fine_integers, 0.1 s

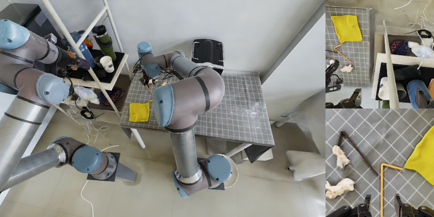R 546 75 111, 0 0 -100, -62 78 0, 41. L 377 361 434, 49 -1 -87, 1 100 0, 88. Camera -107 -86 930, 49 6 -87, 7 -100 -4
54567,7500,11081,10387,-29607,10,4142,37722,36075,43433,154,26282,-38,8760

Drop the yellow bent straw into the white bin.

54575,7551,9446,10397,-29597,16,4147,37722,36075,43433,154,26282,-38,8760
